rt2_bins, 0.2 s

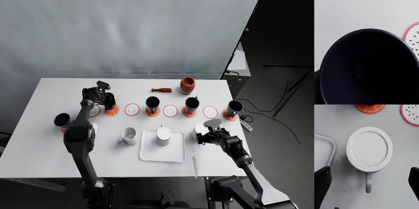R 247 -255 136, 56 11 -82, 18 -98 0, 99. L 497 305 107, 43 -19 -88, -41 -91 -1, 83. Camera -94 26 952, 55 -2 -84, -4 -100 0

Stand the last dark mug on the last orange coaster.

0 140 130 110 128 129 128 1 128 128 120 128 128 128 147
